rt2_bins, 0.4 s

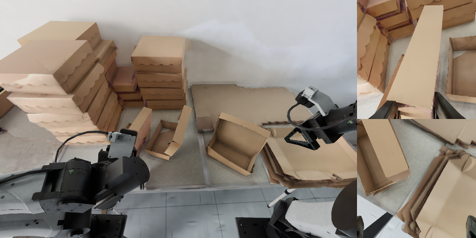R 216 -346 211, 40 28 -87, 56 -83 -1, 95. L 195 169 165, 94 8 -35, -3 -96 -29, 32. Camera -82 -12 572, 69 4 -72, 3 -100 -3

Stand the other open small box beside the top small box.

0 128 128 128 128 128 128 11 128 128 118 127 129 128 179
